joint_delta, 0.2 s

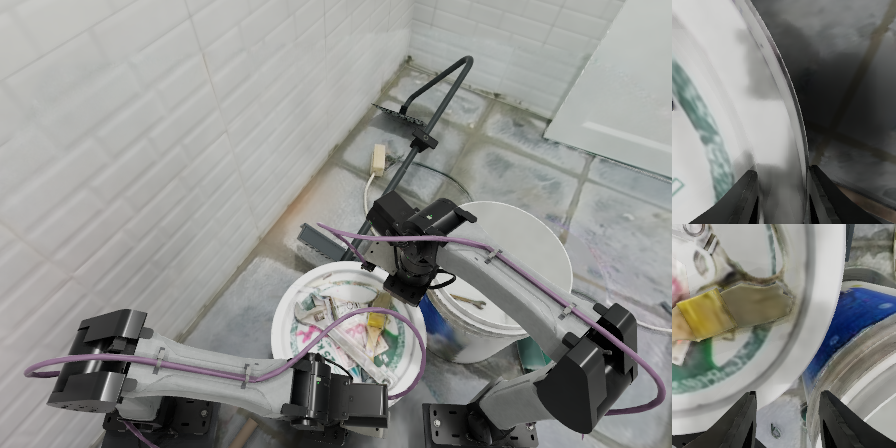R joints 40 86 76 -78 5 -19, 211 -154 372, 8 -4 -100, 85 -51 9, 32. L joints -92 98 69 -51 -6 8, 8 -30 289, 10 -17 -98, -98 14 -13, 24. Camera -108 -19 1077, 55 1 -84, 4 -100 2

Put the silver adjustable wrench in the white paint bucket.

R584528511493496641501 L500500500500500500476
